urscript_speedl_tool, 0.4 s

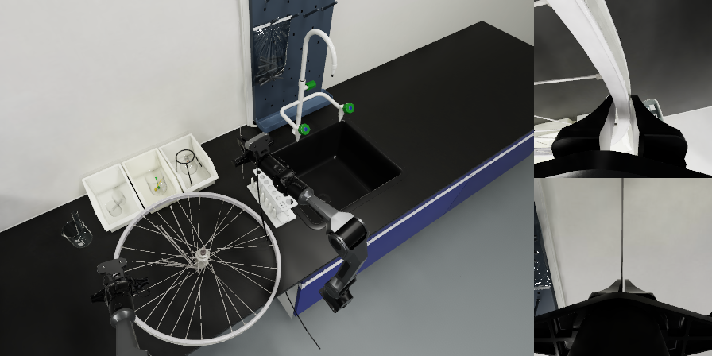R -88 858 831, -65 -1 76, -76 -1 -65, 3. L -477 1102 418, -40 79 46, -88 -19 -44, 14. Camera 1235, 0 79 62, 100 0 0

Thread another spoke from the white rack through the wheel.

speedl(in_tool([0.016, 0.138, -0.034, -0.28, 0.04, 0.05]), a=5) # right
rq_move(254) # right
speedl(in_tool([0.000, 0.000, 0.000, 0.00, 0.00, 0.00]), a=5) # left
rq_move(228) # left
